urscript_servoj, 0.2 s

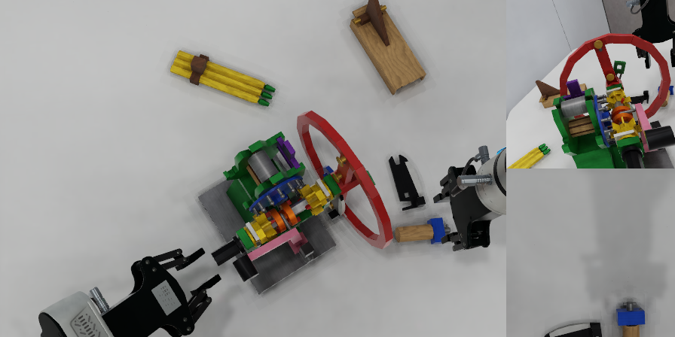R joints 73 71 -177 -82 -72 -40 316, 320 -177 84, 0 14 -99, -100 -2 0, 41. L joints 19 -112 97 94 -87 -57 -253, 284 110 117, 50 -72 -48, -86 -43 -26, 26. Camera 165 64 935, 27 -3 -96, -11 -99 0
servoj([1.2750, 1.2371, -3.0953, -1.4352, -1.2610, -0.6955, 5.5144]) # right
rq_move(81) # right
servoj([0.3362, -1.9556, 1.6972, 1.6368, -1.5151, -0.9992, -4.4112]) # left
rq_move(145) # left

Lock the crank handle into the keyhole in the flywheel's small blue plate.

servoj([1.2090, 1.3053, -3.0980, -1.3556, -1.2866, -0.6723, 5.4781]) # right
rq_move(75) # right
